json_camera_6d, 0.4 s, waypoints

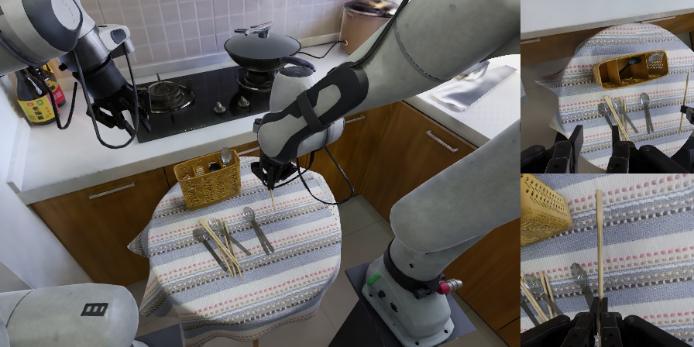R 30 33 850, -11 68 72, 98 -3 17, 5. L -279 -103 678, 22 60 77, 95 -32 -2, 34. Camera 791, 0 -68 -73
{"right": {"position": [0.030, 0.033, 0.850], "rotation": [-0.136, -0.729, 0.671, 0.985, -0.026, 0.171], "gripper": 0.005}, "left": {"position": [-0.279, -0.103, 0.678], "rotation": [-0.236, -0.729, 0.643, 0.946, -0.323, -0.019], "gripper": 0.034}}

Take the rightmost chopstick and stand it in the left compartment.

{"right": {"position": [-0.002, 0.000, 0.795], "rotation": [-0.223, -0.719, 0.658, 0.946, 0.002, 0.323], "gripper": 0.000}, "left": {"position": [-0.225, -0.121, 0.711], "rotation": [-0.208, -0.619, 0.758, 0.924, -0.378, -0.056], "gripper": 0.034}}
